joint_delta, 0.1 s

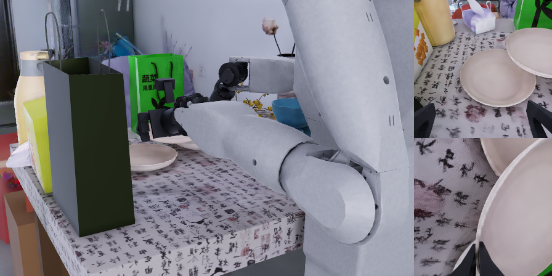R joints -34 -25 62 94 50 -25 62, 568 50 79, 41 24 -88, 76 44 48, 3. L joints -31 3 4 -126 3 26 0, 445 254 154, 93 2 -36, 2 -100 -2, 89. Camera -577 720 461, 82 -49 -29, -51 -86 0

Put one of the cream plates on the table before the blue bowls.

R500500501504507491496497 L500501503502502499502499
